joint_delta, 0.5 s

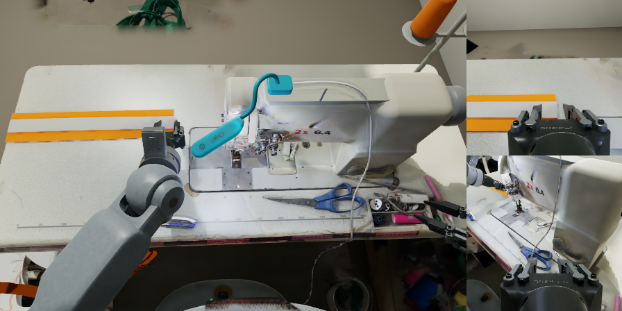R joints -127 57 83 118 24 -12 -66, 241 -375 167, 58 53 -62, 67 -74 0, 36. L joints 71 -68 0 -105 -40 29 -44, 523 136 35, 82 2 -57, 2 -100 -1, 37. Camera 99 26 756, 41 -6 -91, -5 -100 5

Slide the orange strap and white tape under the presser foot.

R500500500500500500500501 L495492499504499501493499
